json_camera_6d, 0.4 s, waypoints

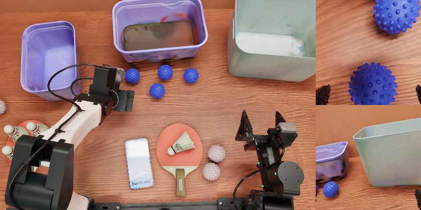R 285 32 746, -3 -93 38, 99 3 16, 93. L -137 -32 909, 10 -15 98, 98 19 -7, 83. Camera 893, 0 -35 -94
{"right": {"position": [0.285, 0.032, 0.746], "rotation": [0.157, -0.376, -0.913, 0.987, 0.034, 0.155], "gripper": 0.093}, "left": {"position": [-0.137, -0.032, 0.909], "rotation": [0.172, -0.972, -0.161, 0.980, 0.186, -0.072], "gripper": 0.083}}

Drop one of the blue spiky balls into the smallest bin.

{"right": {"position": [0.285, 0.032, 0.746], "rotation": [0.157, -0.376, -0.913, 0.987, 0.034, 0.155], "gripper": 0.093}, "left": {"position": [-0.136, -0.024, 0.937], "rotation": [0.176, -0.974, -0.142, 0.980, 0.187, -0.069], "gripper": 0.082}}
